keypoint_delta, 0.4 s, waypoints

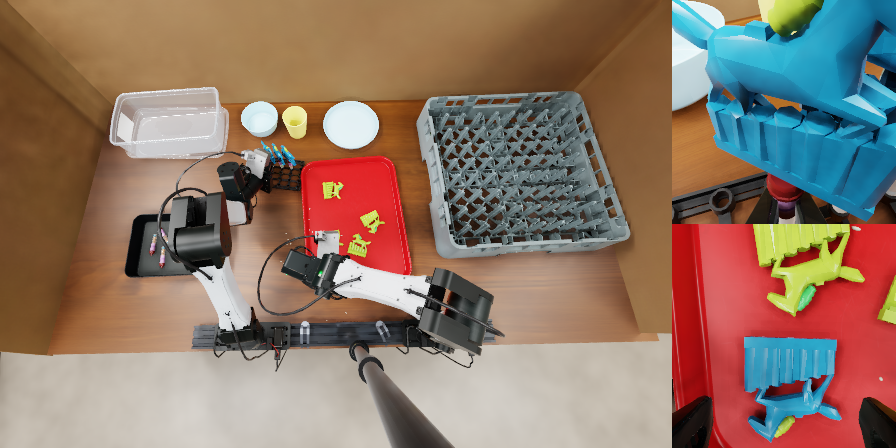R -18 838 153, 0 94 34, 100 -1 3, 67. L -205 858 477, 38 38 84, 91 2 -42, 9. Camera 895, 0 95 31, 100 0 0

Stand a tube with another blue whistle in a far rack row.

R501499500493500499502500502 L501501499512502493487502505
